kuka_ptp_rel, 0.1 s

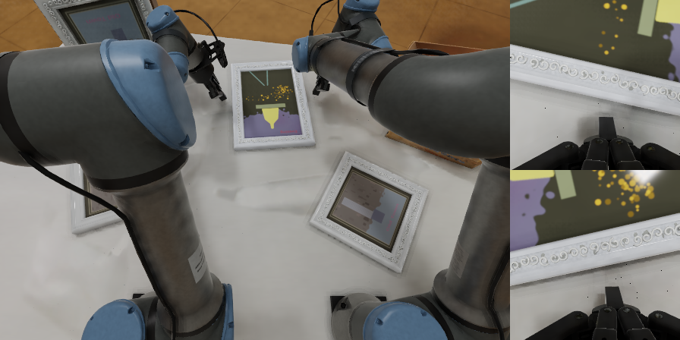R joints -78 -127 -85 -58 100 -71, 696 -195 47, -2 17 -99, 99 -13 -4, 0. L joints -81 -124 -92 -56 68 82, 675 125 45, 3 -37 -93, -96 -27 8, 0. Camera 72 0 745, 43 2 -91, 1 -100 -1

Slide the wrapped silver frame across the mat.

R: PTP_REL {A1 0.00, A2 -0.17, A3 -0.02, A4 0.18, A5 0.00, A6 0.00}
L: PTP_REL {A1 0.00, A2 -0.17, A3 -0.04, A4 0.21, A5 0.00, A6 0.00}
L: GRIP(0.1)
